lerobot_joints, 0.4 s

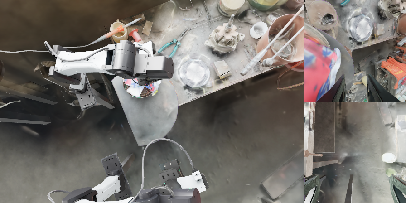R joints -13 76 98 -83 -6 -11, 274 -277 310, 50 -1 -87, -1 -100 1, 98. L joints -29 104 130 -93 -11 -111, 340 77 318, 44 -3 -90, 89 -10 44, 31. Camera 237 -91 1084, 5 12 -99, 92 -39 0
{"right_j1.pos": -13.0, "right_j2.pos": 76.0, "right_j3.pos": 98.5, "right_j4.pos": -83.2, "right_j5.pos": -5.7, "right_j6.pos": -11.5, "right_grip.pos": 100, "left_j1.pos": -29.1, "left_j2.pos": 103.6, "left_j3.pos": 130.3, "left_j4.pos": -92.7, "left_j5.pos": -10.7, "left_j6.pos": -110.7, "left_grip.pos": 32}

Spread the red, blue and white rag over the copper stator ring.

{"right_j1.pos": -13.0, "right_j2.pos": 76.0, "right_j3.pos": 98.5, "right_j4.pos": -83.2, "right_j5.pos": -5.7, "right_j6.pos": -11.5, "right_grip.pos": 100, "left_j1.pos": -26.0, "left_j2.pos": 94.3, "left_j3.pos": 128.5, "left_j4.pos": -88.7, "left_j5.pos": -10.9, "left_j6.pos": -97.1, "left_grip.pos": 33}
